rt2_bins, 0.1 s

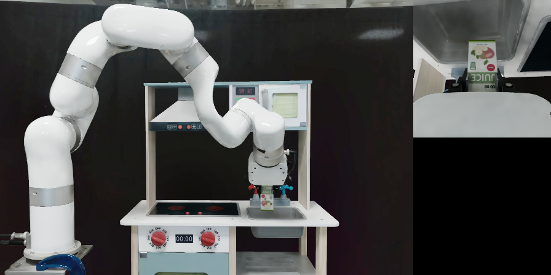R 533 231 68, 8 71 -70, -99 12 0, 31. Camera 385 -857 269, -3 100 -4, 100 3 -1

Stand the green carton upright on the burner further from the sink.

0 129 128 130 128 127 128 176
